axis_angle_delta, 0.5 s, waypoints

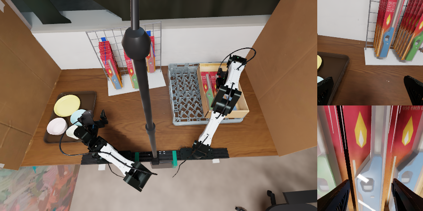R 376 -449 163, 0 0 -100, -3 -100 0, 54. L 223 337 200, 99 6 -13, 7 -99 12, 91. Camera -186 -19 976, 49 -1 -87, -4 -100 -1

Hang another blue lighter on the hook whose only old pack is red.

right position: -0.3 0.1 -0.1; rotation: -0.22 -0.87 -0.44 1.1; gripper: 5.5
left rotation: 0.04 0.46 -0.89 0.1
